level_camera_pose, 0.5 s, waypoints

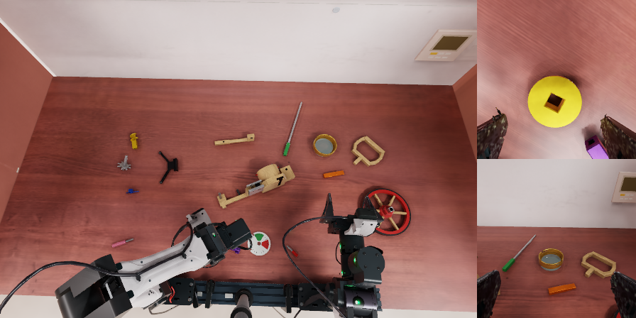R 286 744 187, 9 9 99, 100 -3 -9, 93. L -91 888 98, -14 97 22, 86 1 51, 78. Camera 934, -1 93 38, 100 1 0
R571686297509509599600497491093 L477722274486597522586501551078

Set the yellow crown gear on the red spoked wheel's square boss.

L476728276486597520583501555076
